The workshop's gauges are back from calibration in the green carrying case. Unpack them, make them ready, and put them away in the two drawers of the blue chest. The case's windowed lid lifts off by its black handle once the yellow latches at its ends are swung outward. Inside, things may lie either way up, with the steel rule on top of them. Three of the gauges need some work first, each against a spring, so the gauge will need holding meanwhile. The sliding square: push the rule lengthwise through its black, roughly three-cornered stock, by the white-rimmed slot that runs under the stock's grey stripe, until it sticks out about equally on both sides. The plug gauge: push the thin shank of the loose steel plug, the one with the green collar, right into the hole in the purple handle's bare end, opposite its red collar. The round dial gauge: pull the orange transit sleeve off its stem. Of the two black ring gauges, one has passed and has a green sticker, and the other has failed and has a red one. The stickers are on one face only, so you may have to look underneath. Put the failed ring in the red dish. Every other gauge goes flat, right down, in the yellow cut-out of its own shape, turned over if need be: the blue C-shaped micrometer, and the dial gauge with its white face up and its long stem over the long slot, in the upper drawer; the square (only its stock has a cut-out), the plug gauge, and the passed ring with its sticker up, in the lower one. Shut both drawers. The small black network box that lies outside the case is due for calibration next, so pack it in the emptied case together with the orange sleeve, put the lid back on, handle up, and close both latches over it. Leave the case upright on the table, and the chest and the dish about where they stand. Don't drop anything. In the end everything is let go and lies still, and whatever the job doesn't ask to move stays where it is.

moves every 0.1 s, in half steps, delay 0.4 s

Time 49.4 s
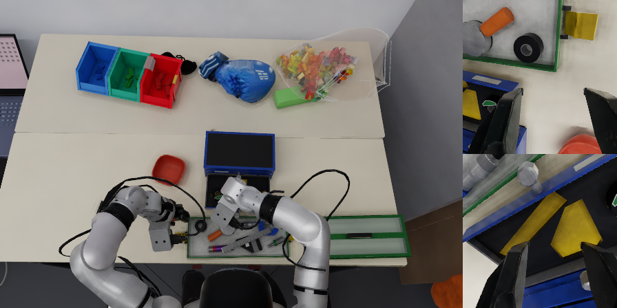C568 R519738313511598517417499556038e550680284 L478734298528596500404528495044e448666269

R548490479493498505500 L544530499501500528500
R548492476493494505500 L520514502501496514500
R553492474493494505500 L502502505503496504500
R550490480494498506500
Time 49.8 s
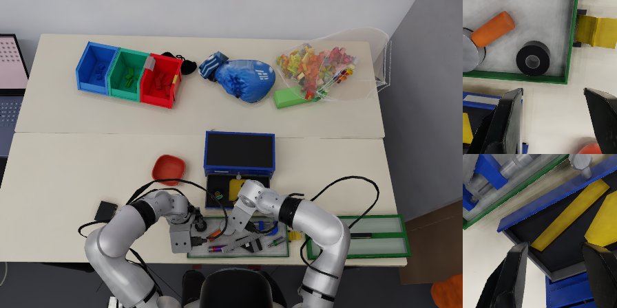C568 R529736310509599515417499556038e559677281 L486740297511599500401511497044e454667274

R549492477493494505500
R556492478493494505500
R549492481494496503500 Le493508501
R546492480494496503500 Le491508500
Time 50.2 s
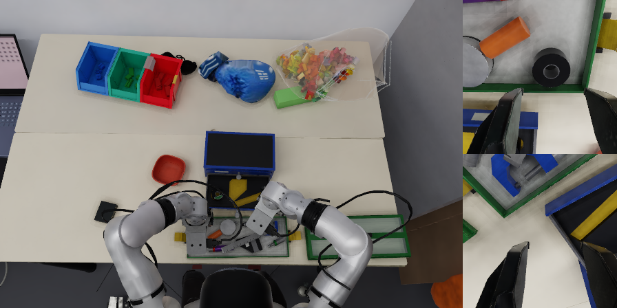C568 R542734306506599510418499557038e570675275 L490743297502600500400502496044e461668279

R547492480494496503500
R554490482495498504500 L501498503
R531494490
R525496491
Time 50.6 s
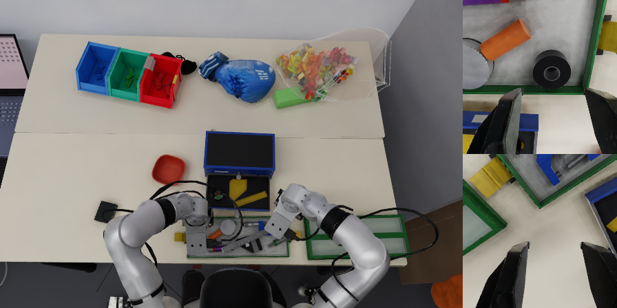C568 R550733304504600507417499556038e576674270 L490743297502600500400502496044e461668279

R523496492496498503500
R525496491
R520496493e511510488
R517496494
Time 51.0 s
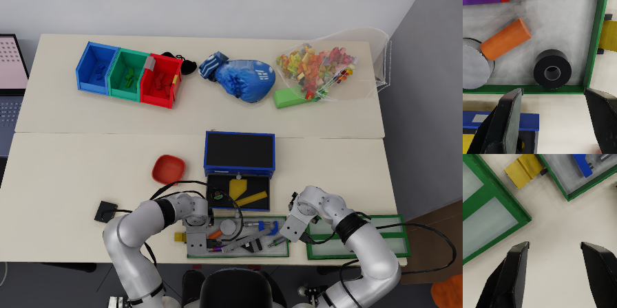C568 R558732301502600505416499555038e580674265 L490743297502600500400502497044e460669279

R512492500501498503500
R510490503
R513494498498500503500
R513494498
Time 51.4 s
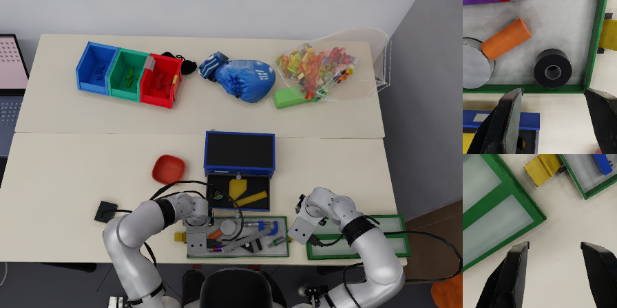C568 R563732299502600503417500555038e582674263 L490743297502600500400502497044e460669279

R505494498
hold
R497498501
R496498500
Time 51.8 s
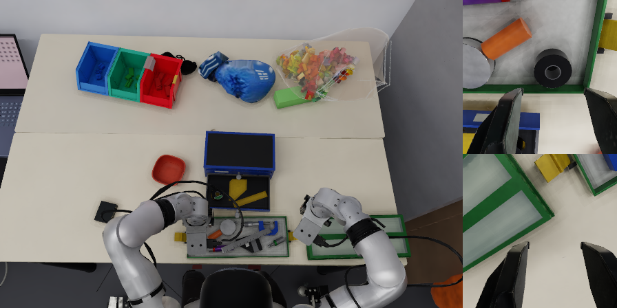C568 R566731299501600502416500555038e583675261 L490743297502600500400502497044e460669279

R496498500
R495498502
R496498500
hold
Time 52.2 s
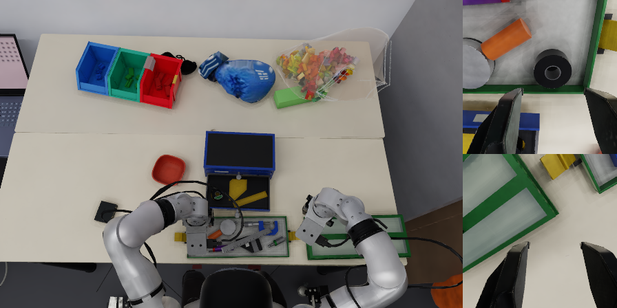C568 R566731299502600502416500555038e583675261 L490743297502600500400502497044e460669279

hold
hold
hold
L499510502
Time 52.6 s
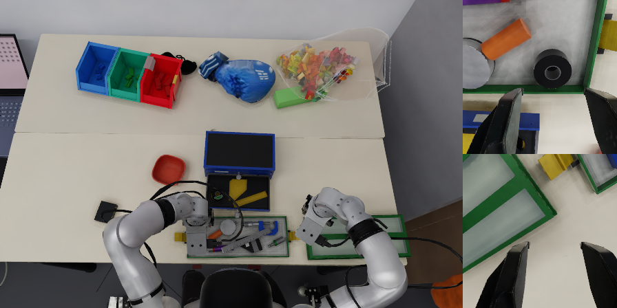C568 R566731299501600502416499555038e583675261 L490743297502600500400502497044e460669279

L498520503
L497528505
L499528506
L499524506
L497520505
L497518505
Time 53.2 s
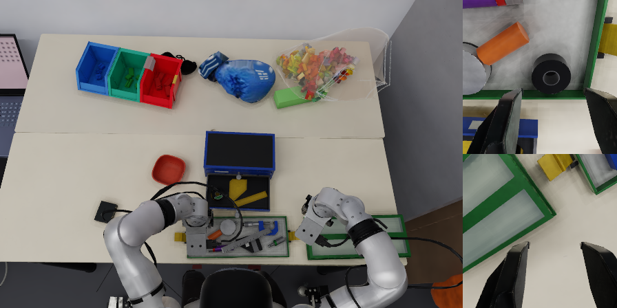C568 R566731299501600502416499555038e583675261 L490745297502600499400502497044e460670280

L498518503
L498518503
L498516503
L498510503
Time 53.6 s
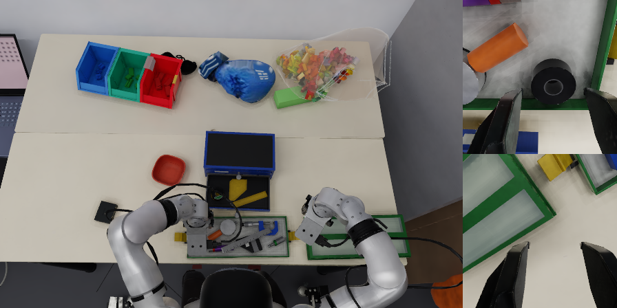C568 R566731299500600502416499555038e583675261 L490749297502600500400502497044e461673281

L498506503
hold
hold
L499502502500500500460
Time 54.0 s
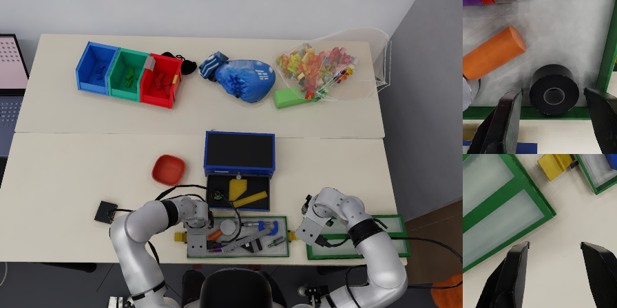C568 R566731299500600502416499555038e583675261 L490752297502600500400502497044e462675282

L500502500500500500460
L498500499500500500468
L498500499500500500468
L498500499500500500468
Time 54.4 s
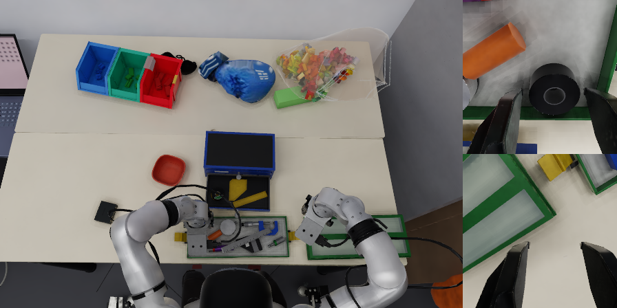C568 R566731299500600502416499555038e583675261 L490753298502600500400502496034e462675282

hold
hold
hold
hold
R486504497500504500488 L500488500
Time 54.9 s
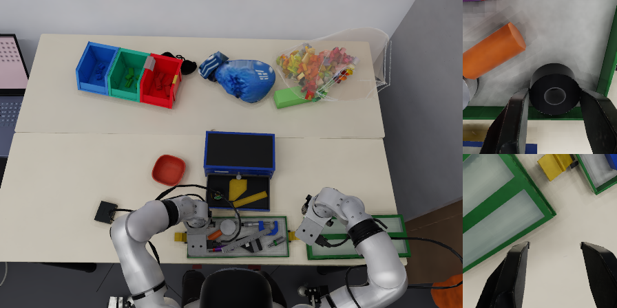C568 R566731299500600502416499555038e583675261 L490753298502600501400502496034e462675282

R470506492500510500488 L500476500
R445510483500518500492 L496462511503496499490
R428512478500524500500 L493454521505492498490
R439510482500518500500 L494464519505492498490
R440510485503520499500 L486474538510486499490
R435510485503522499500 L475482557513478498490
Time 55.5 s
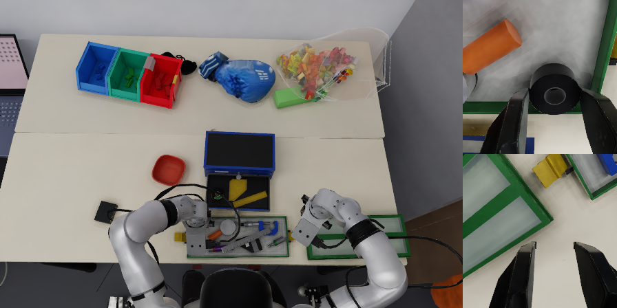C568 R562732297501600502420499559026e583675262 L489750299501600502400501496034e461673281

R440508485503518499500 L475484557514478499490
R440508485502522501500 L472484562515478497490
R435508485504524500500 L469484565516478495490
R442508486503520499500 L472486562516480495490
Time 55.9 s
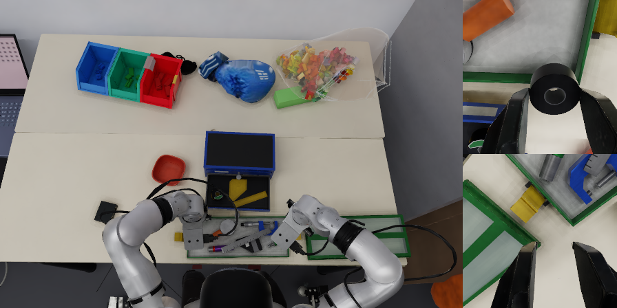C568 R552734294501600501426500568026e581675264 L486746303501600506400501491034e459671279

R443508487503522499500 L471484564518478496490
R437508486503524502500 L468482569519478495490
R443508487503520502500 L471482564519480495490e493516501
R446508486503522499500e448530535 L471482564519480495490e495518504
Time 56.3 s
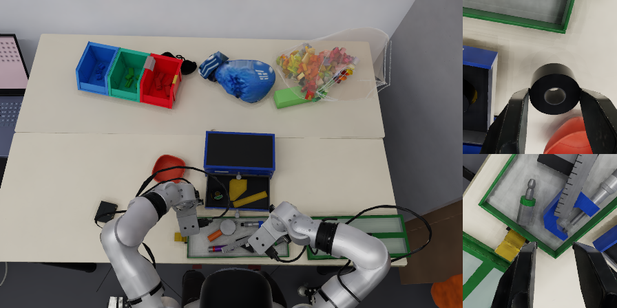C568 R540736290501600501434500575026e575676271 L481744313500599514402503479034e458672279

R448508487503522499500 L475478566519482495490
R443508487504520500500 L474476568521482495490
R469500499506516501500 L486480547515488494490
R473500499504514500500 L489482537512490495490
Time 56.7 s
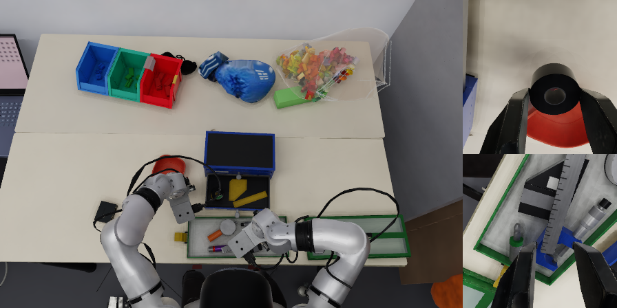C568 R529738287501600501446500584026e566679278 L474743323500597523406508466034e458674280

R475502500504512500500 L490484535510492494490
R470504497502510501500 L491484536512492495490
R477502501502510501500 L492484535510492494490
R479502500503508502500 L495484529510492494490
